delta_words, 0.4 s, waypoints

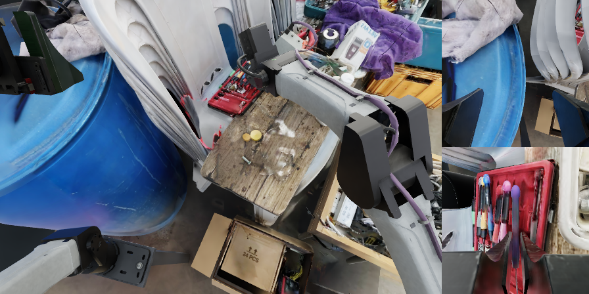R 61 527 490, 14 64 75, 76 41 -50, 10. L -313 254 282, 16 57 80, 98 0 -19, 87. Camera 558, -9 89 44, 99 10 0

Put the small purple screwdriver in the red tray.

R left 2 up 10 away 10 tipaway 3 ccw 1 tipleft 2 close 10 L right 0 tipaway 0
